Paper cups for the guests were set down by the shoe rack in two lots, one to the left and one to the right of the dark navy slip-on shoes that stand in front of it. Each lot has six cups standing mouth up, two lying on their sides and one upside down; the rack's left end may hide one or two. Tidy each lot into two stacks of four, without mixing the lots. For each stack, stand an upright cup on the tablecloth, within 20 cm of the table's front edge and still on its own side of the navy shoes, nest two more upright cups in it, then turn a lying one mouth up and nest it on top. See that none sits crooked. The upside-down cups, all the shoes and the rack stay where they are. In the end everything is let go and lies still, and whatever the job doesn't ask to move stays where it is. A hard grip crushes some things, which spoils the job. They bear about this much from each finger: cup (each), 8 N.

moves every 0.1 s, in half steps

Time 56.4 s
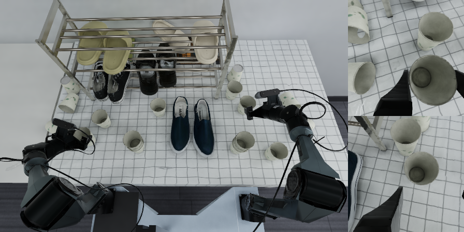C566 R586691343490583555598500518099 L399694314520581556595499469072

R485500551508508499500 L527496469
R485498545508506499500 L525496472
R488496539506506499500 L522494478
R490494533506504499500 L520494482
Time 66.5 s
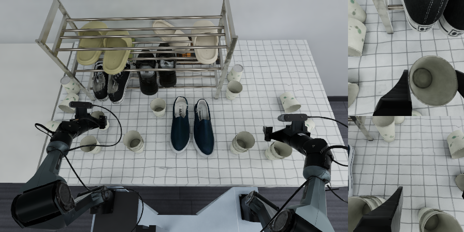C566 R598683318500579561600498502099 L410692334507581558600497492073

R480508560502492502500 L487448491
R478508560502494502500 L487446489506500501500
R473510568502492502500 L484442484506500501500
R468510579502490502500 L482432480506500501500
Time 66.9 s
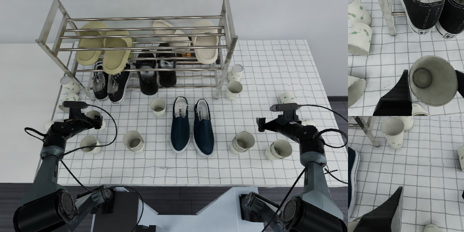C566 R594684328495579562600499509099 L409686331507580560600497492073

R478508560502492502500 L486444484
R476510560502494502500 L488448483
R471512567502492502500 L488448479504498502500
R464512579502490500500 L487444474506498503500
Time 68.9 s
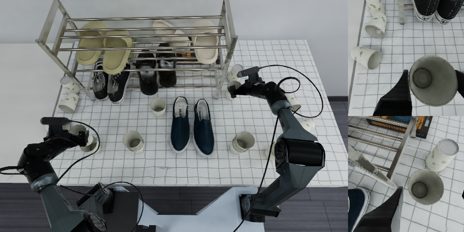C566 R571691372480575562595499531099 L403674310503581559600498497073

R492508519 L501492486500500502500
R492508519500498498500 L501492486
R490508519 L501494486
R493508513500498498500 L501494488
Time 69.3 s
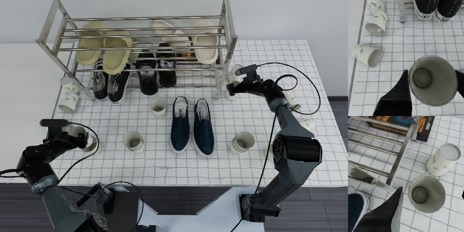C566 R570691375479575563595499532099 L403674308503581559600498498073

R495508506 L503494492
R498508502 L503492494
R498506502 L502492496
R498506502 L502492496
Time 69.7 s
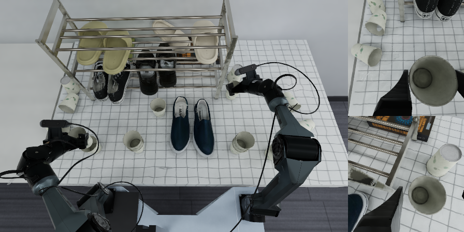C566 R570691375479575563595499533099 L403674308503581559600498498073

R498506502 L502492498
R500506500 L500492498
L500494500
L500496500
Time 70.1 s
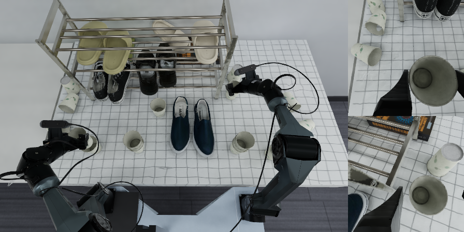C566 R569692375479575562594499533099 L404674307503581559600498497073

L498496502
L498496502
hold
hold
hold
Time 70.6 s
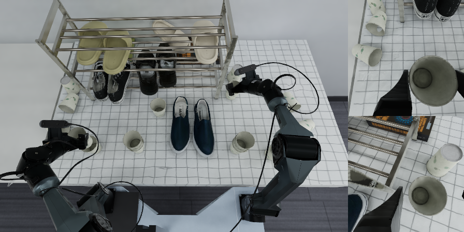C566 R570692376480575563595499532099 L404673307502581559600499497073

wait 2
R500518500 L500504502500498504500
R498536500 L500506504499498508500
R498546498 L498518504501498508500
R498550498 L494532501499498506500
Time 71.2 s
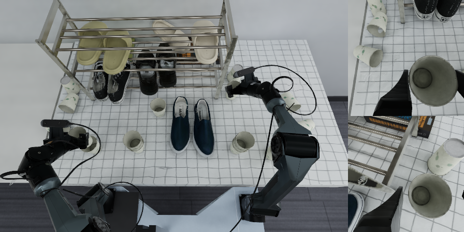C566 R570697376480575563595498532099 L404674308500581559600501498073

R498534498 L494554499
R498520500 L496566500
R498510498 L498568502
R498506498 L498562504
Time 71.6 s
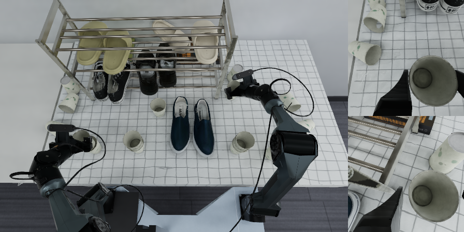C566 R570700376480575563595498532099 L404683307499580560600503498073

R498504498500498502471 L496550504
R498502498500498502471 L496540502
R498502498498500502485 L498530502
R496502496 L498524500
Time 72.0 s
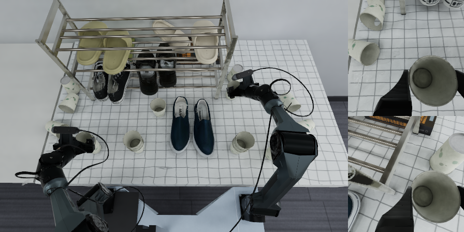C566 R569700376479575563594498533072 L403687308499580560600504497073

R498502496 L498518500498498500526
R498500496 L498514500498498500526
R501486490 L500496496498498498515
R503472486 L503480494
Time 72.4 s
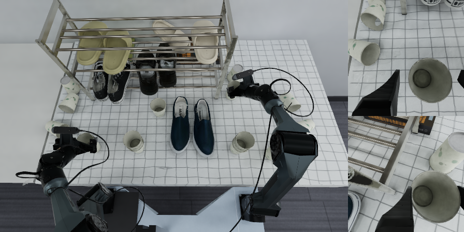C566 R569700375479575563595499533072 L403687308498580561600504498098

R514456467500502502500 L514468505498504498500
R525442450502506502500 L525466515496508498500
R531448453502508502500 L525472515498508498500
R536452447502510500500 L537482526498510498500
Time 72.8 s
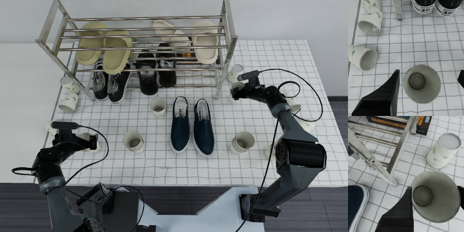C566 R572693369480575563595500531072 L406682310501580560600502495099

R539456440500512500500 L552490538498514498500
R542454430500514502500 L561494549498516496500
R531466451500510502500 L536496536500508500500
R529468451500510502500 L536502538498506500500
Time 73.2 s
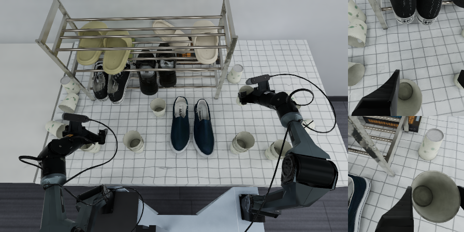C566 R578687359484575564597500524072 L416680316509580560599500485099

R532466445500512500500 L548506545498510500500
R537462434500514500500 L559508554498512498500
R530468449502510500500 L544506543500508500500
R530470447502510500500 L546506543500508500500
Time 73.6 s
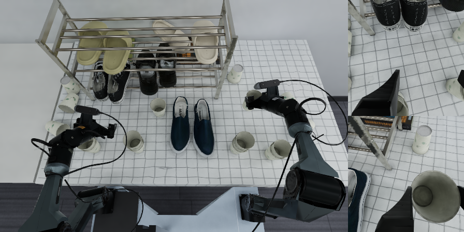C566 R583682350488575565598501518072 L425681323515581557598497478099

R532468441502512502500 L553508546500510500500
R537464432502514502500 L565508553500512500500
R530470449500510500500 L548506541502508500500
R528472447500512500500 L550508539502508502500
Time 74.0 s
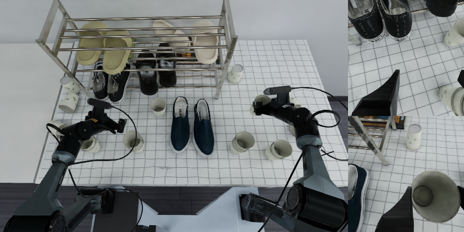C566 R588677341491574566599501512072 L435682329519581555596496472099

R529470439500514500500 L558510542502510502500
R534466427500516500500 L571512548502512502500
R526474444500512500500 L552508538502508502500
R526476442500512500500 L554510538504506500500
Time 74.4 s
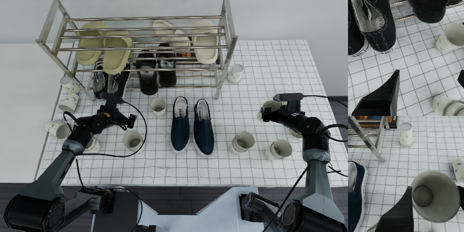C566 R593672332496574567600501505072 L444684335522582553594496466099

R529476437500514500500 L562512541504508500500
R532472425500516500500 L576514544504512500500
R522478444500512500500 L557510536504508502500
R520482442500512500500 L557510534504508502500
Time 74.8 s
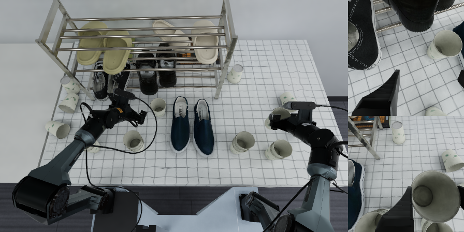C566 R597668322501574567600501497072 L455686340525582551592496462099

R523486432498516498500 L564512537504508502500
R526486424498518498500 L574514540504510500500
R520488440498514498500 L559512532504508500500
R516496447498512498500 L551512528506508501500
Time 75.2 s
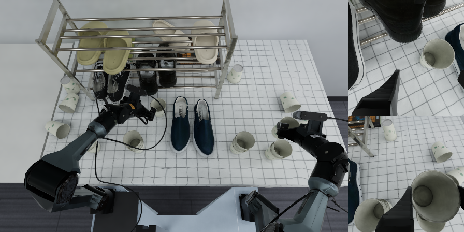C566 R601666311508574566599501487072 L464688345527582550590496457099

R513502453498510498500 L546510525506506503500
R513504455498510498500 L544510525506506503500
R510504463498508498500 L538510522504506500500
R507502471500506498500 L532508519504506500500
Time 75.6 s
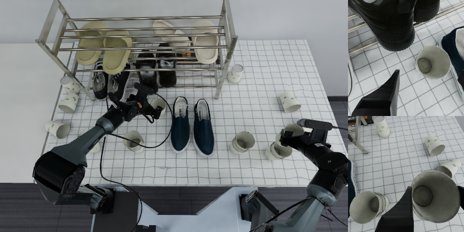C566 R604667304513575565598500481072 L470689348528582550589498455099

R505500476500506498500 L528506517504504500500
R504500480 L527506513
R502498482500504500500 L525506513504504500500
R502500480500504500500 L523506512504504500500
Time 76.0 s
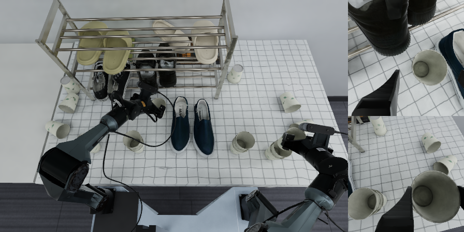C566 R605667301515575564598499479072 L473690349528582550589497454099

R502500482 L523506512506504501500
R501498488 L519504512506504501500
R499498494 L515502510
R496496498 L509500507
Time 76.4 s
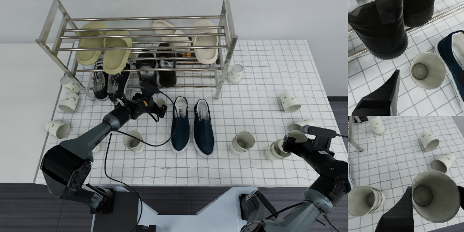C566 R605668299515576563597499477072 L475691350529582550588498453099

R496496498 L509500507
R498496498 L508502505
R498496498 L508502505
R498498500 L508502505
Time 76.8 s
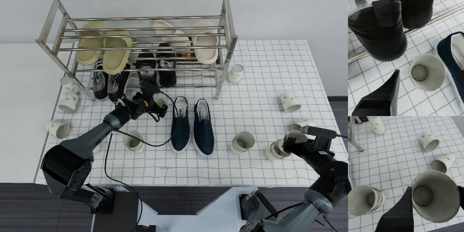C566 R605667299515575564597499477072 L476691350529581551588498452099

L504502502
hold
hold
hold
R500516500500502500500 L502518502
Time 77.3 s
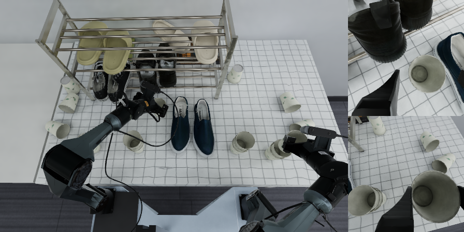C566 R605668299515575564597499477072 L476691351529581551588499452099

R500534500 L506536505
R502552500 L506546505
R506562503 L504550504
R508558505 L502536502
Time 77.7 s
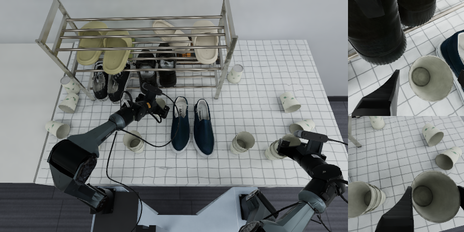C566 R604676298515576564597500477072 L477697352529581551588499452099

R508554505 L500524500
R508540505 L498514498
R508532503 L498508496
R508522503 L499506494498500500472
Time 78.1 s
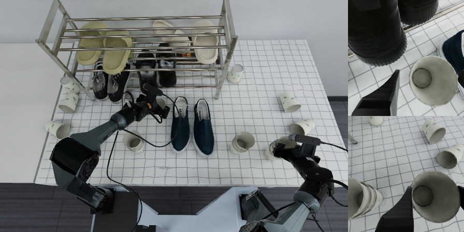C566 R604682299516574565597499477072 L477699353529580552588499452092

R508516503 L497506494498500500472
R506510503498502500527 L497506494498500502484
R506508501498502500527 L498504496
R504494500498502500515 L498502496
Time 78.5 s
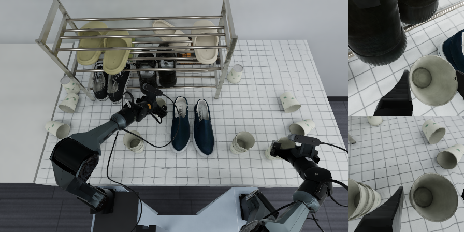C566 R605683299517574565597498477098 L477699353529580552588499452072

R504484496 L498500496
R506468501498504502500 L495486491
R508456505498506504500 L489472489
R519460514497514508500 L468458479496494500500
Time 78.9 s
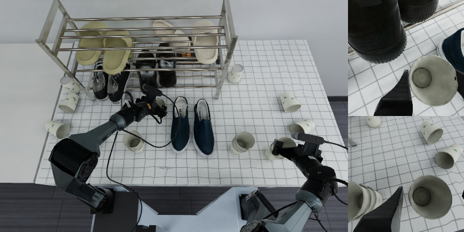C566 R606679299517575564597500474099 L477698351529581551588499452072

R526472521495520512500 L449444472498488498500
R528482523495520512500 L447448472498488498500
R532492523495522510500 L434452473498484498500
R536496524495522508500 L429456470498480498500
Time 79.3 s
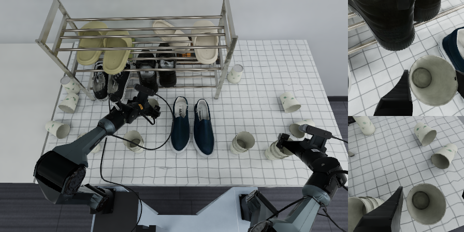C566 R608676301519578560593505464099 L469690347527581552591497458072

R539498526495524508500 L423456466498478498500
R534498522496518504500 L442466476498484500500
R534502522496518504500 L440466474500484500500
R536504524496518502500 L433464471500482500500
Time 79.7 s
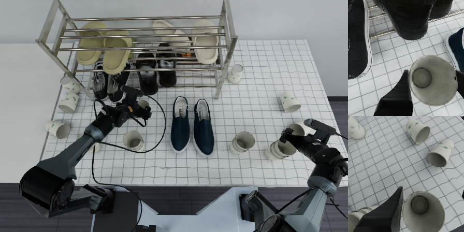C566 R613678304520582554588509454099 L459684342523581554594496467072

R539508526496522504500 L421460464498478500500
R532504521498518502500 L440468474498484500500
R534506522498518502500 L441470472500482500500
R536510524496518502500 L433468467500480500500
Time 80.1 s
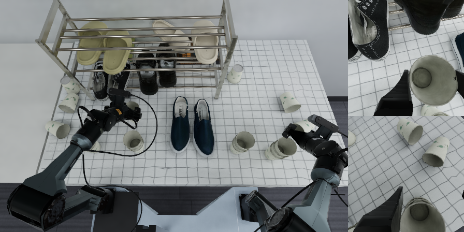C566 R616681306522584549583511445099 L450679338518581555597495476072

R539514528496522504500 L422464460500476500500
R532508523498516500500 L441472470500482502500
R532508523498516500500 L441472468500482502500
R533512526498518500500 L434470463500480502500
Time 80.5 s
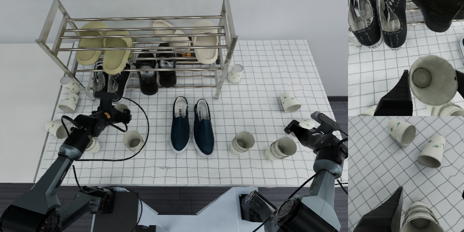C566 R620684309524586544576511436099 L440675333512581557599495486072

R537516528498522502500 L422464458500476502500
R530510523498516500500 L441472466498482502500
R530510525498516500500 L443474464498482502500
R531514527498518500500 L438472459500478502500
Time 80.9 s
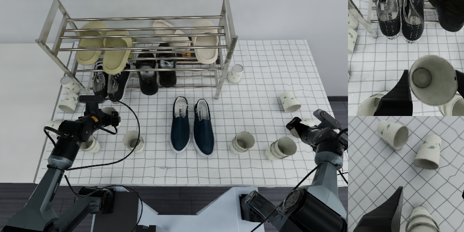C566 R624687311526588539569511428099 L430670327505581558600495498072

R535518530498522502500 L427466452502476502500
R528512525500516500500 L444474462500482502500
R528514525500516500500 L444480458500480502500
R529516527498518500500 L441482453500478502500
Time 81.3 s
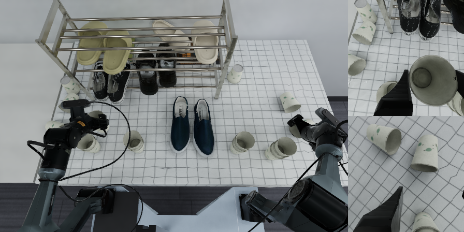C566 R627691313527590534560511421099 L420667321497581559599496510072

R533518530498520500500 L435482449500474502500
R528514525498516498500 L450486457500480502500
R524512523500514498500 L458494461498482502500
R520510522500512498500 L464500464498484502500
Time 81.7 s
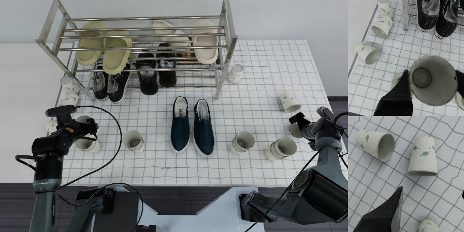C566 R630695315529591528551510415099 L411665315489581558598498522072

R520508524500510498500 L467502466500484500500
R518506522500508498500 L471502471500488500500
R516504520500506496500 L476500475500490500500
R514504516500504496500 L482498480500492500500
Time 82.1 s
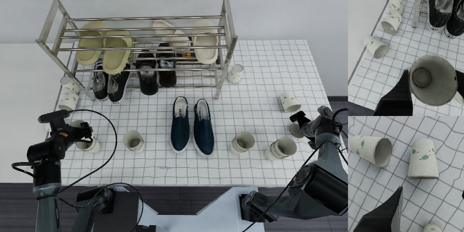C566 R632696317529592526547510412099 L407666311485581557596498528072

R512502515500504498500 L486498480500492500500
R512500517 L486498482500492500500
R512500517500504496500 L486500482500494500500
R511504513 L488498483500494500500
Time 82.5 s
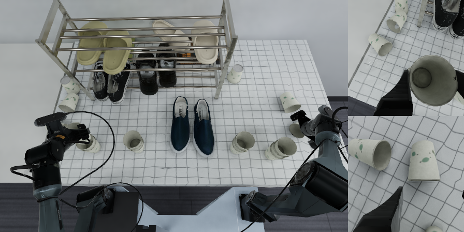C566 R633698318530592525544510411099 L404666309482581556595498532072

R509502511 L493498487
R507498511 L497496490
R507496513 L499496492
R507496513 L501496494
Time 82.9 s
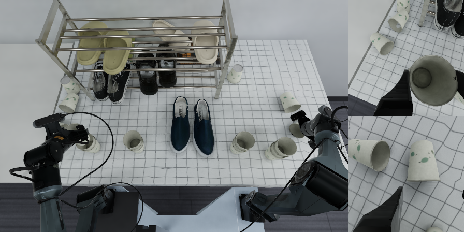C566 R633698318530592524543509410099 L403666308482581556594498533072

R505496513 L501498494
R505498511 L501496494
R503498506 L501498494
R504498504
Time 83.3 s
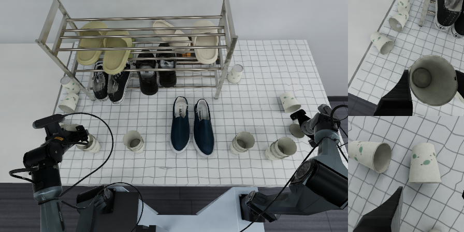C566 R634698319531592525544509411099 L403666307482581556594498534072

hold
hold
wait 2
R502522504500502502500 L498516502500500502500
R505542507 L498532504
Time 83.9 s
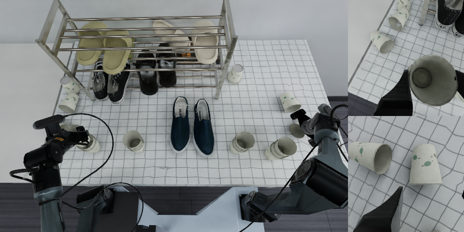C566 R634699320532591525544509411099 L404668307482581555594498534072

R507558511 L497550506
R505568509 L495560508
R504564504 L495556508
R502554500 L497550510504500504500
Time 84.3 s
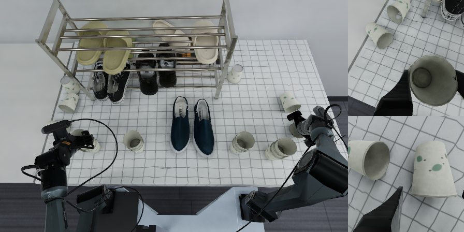C566 R636708322532591525543510410099 L404678306482582554594498534072

R498536498 L497536510504500504500
R496526496 L497528510
R497516494 L495516508
R495512491 L497510508
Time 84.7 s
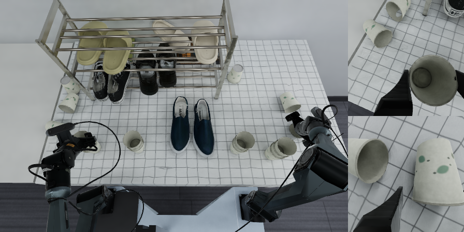C566 R637711323532591526543510410099 L404682307481581555594498535072

R493510491498500502471 L497504508502502502527
R493508491498500502471 L497502508502502502527
R493508491498500502485 L497496506502502502515
R493506489 L499492506
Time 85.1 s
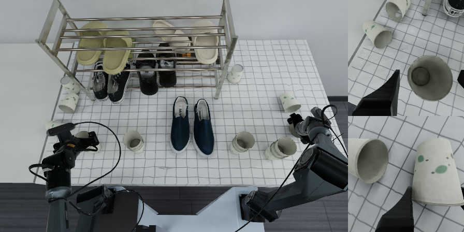C566 R637711323532591526544510411072 L404682307481581556594499534098

R495506491 L500486504
R495504491 L500478504
R493490489 L500472504
R489474487498504504500 L500470504
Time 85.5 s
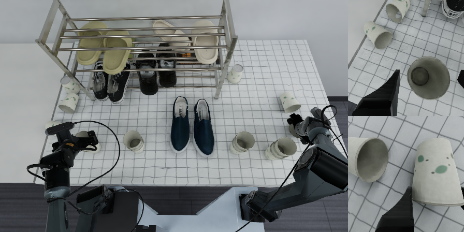C566 R636711322532591525543510410072 L404680307481581555594499534098

R477450490503512512500 L495472508500496500500
R468428499508518519500 L491474511500492498500
R459414508513524526500 L486478517500488496500
R453410511517528528500 L482482520500486496500
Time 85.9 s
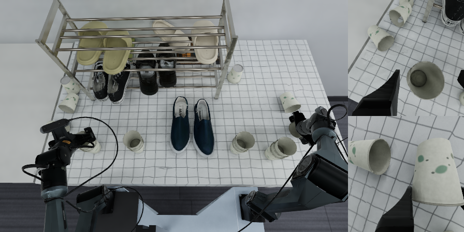C566 R630702321524594525532516407072 L402675308480580556592497538098

R465434510512520521500 L486492517498490498500
R463436510514522524500 L482496516498488496500
R459432510515526528500 L478498520496486496500
R449422509519530532500 L473500523497484494500
